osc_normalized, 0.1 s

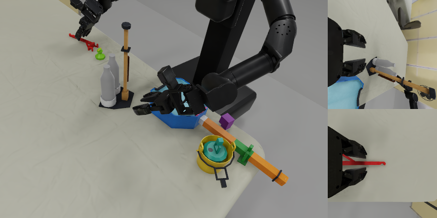R 405 -599 29, 17 -43 -88, -93 -36 -1, 36. L 562 186 191, 29 -77 -57, -94 -35 0, 42. Camera 989 687 865, -52 -46 -72, -75 65 13

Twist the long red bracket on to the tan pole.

[0.005, -0.007, -0.014, 0.000, 0.000, 0.000, 0.10, 0.000, 0.000, 0.000, 0.000, 0.000, 0.000, -0.04]
